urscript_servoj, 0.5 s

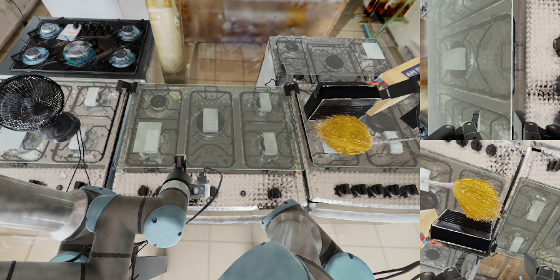R joints 38 -120 108 -93 -69 -67, 385 -426 408, 43 4 -90, -28 95 -10, 76. L joints -2 -115 157 -130 -46 -182, 312 87 104, 69 0 -72, -72 0 -69, 49. Camera 55 10 763, 48 -2 -88, 0 -100 2
servoj([0.6626, -2.0875, 1.8830, -1.6195, -1.2018, -1.1716]) # right
rq_move(33) # right
servoj([-0.0293, -2.0072, 2.7363, -2.2658, -0.8022, -3.1819]) # left
rq_move(114) # left

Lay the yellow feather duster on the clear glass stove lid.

servoj([0.5942, -1.6103, 1.7125, -1.6842, -1.3866, -2.1566]) # right
rq_move(121) # right
servoj([-0.0446, -2.5251, 2.4629, -1.4744, -0.9314, -3.1963]) # left
rq_move(81) # left
